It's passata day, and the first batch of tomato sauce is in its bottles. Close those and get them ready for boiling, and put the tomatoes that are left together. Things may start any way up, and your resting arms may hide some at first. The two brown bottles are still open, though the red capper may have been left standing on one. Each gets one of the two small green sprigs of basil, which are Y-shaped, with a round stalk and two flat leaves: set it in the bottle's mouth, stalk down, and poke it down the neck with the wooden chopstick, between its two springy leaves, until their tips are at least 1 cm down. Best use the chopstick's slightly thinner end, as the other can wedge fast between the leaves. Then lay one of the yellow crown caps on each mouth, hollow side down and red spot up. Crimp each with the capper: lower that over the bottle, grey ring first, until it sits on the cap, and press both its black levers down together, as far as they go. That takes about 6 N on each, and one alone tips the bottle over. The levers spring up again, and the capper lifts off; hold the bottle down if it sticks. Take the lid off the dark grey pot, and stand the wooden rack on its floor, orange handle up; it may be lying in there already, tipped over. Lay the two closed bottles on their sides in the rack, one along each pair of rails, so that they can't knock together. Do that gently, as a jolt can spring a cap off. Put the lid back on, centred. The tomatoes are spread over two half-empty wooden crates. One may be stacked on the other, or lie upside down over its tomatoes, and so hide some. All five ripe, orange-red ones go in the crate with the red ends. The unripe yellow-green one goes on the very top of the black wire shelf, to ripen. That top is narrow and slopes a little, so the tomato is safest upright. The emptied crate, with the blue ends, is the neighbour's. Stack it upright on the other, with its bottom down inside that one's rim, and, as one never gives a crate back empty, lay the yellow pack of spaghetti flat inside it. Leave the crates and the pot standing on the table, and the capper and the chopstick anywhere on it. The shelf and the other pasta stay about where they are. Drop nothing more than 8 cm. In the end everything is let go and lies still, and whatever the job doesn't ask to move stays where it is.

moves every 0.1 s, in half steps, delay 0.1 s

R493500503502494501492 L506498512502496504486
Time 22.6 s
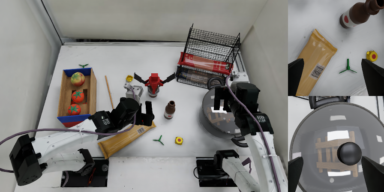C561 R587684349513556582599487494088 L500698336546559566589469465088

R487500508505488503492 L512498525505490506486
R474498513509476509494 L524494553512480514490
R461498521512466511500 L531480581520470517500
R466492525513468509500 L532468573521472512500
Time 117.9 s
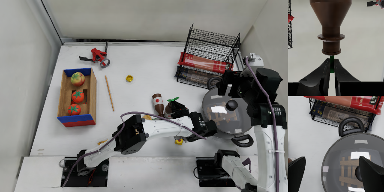C561 R581661355490544589599511506080 L533697351479554582403500475007

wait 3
L501504498
L501506498
L501508498
L501508498
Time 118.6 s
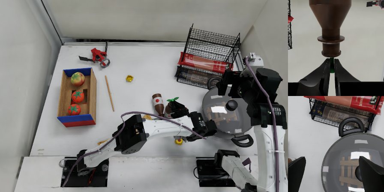C561 R581661355490544589599511506080 L533698351478554582403500475007

L500508497
L500506497
L498504499
hold
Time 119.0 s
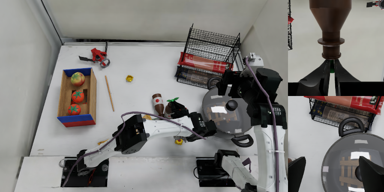C561 R581661355490544589599511506080 L533699351478554582403500475007

hold
hold
hold
hold
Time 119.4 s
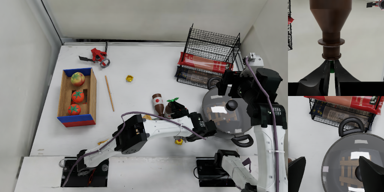C561 R581661355490544589599511506080 L533699351478554582403500475007

hold
hold
hold
L501498498500500500540
L501498498500500500540
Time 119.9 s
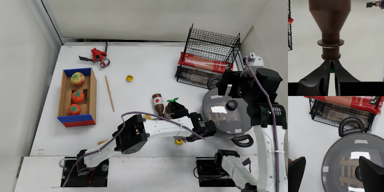C561 R581661355490544589599511506080 L533699351478554582403499475010

L501498498500500500540
L501498498500500500531
L501498498500500500527
L501498498500500500516
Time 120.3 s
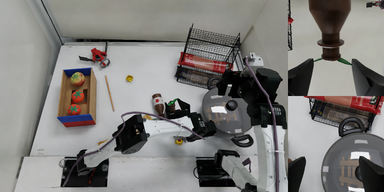C561 R581661355490544589599511506080 L533699351478554582403499475066

hold
hold
hold
hold
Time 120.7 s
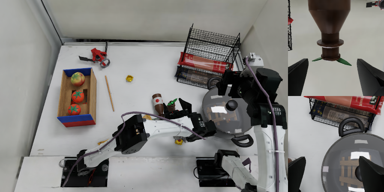C561 R581661355490544589599511506080 L533699351478554582403499475075

hold
hold
hold
hold
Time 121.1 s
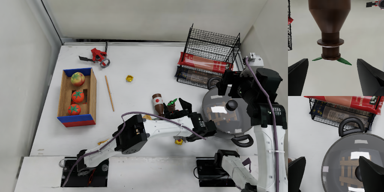C561 R581661355490544589599511506080 L533699351478554582403499474075

hold
L503492492
L505484486498502499500
L507468476
L507456469
L508456464
